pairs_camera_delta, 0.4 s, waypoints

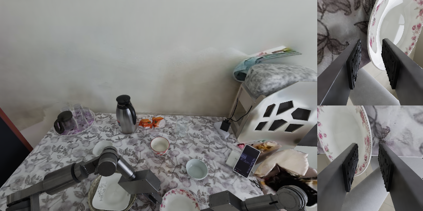R 196 455 628, -59 56 58, 77 60 21, 24. L -7 421 671, 57 76 31, 77 -36 -53, 24. Base. Camera 798, 0 -79 -61

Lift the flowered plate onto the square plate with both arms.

R: position x=+0 y=+3 z=+7 rotation rx=+0.1 ry=+0.1 rz=-0.1 grip=-2 | L: position x=+3 y=+4 z=+5 rotation rx=+0.1 ry=+0.0 rz=-0.3 grip=-2
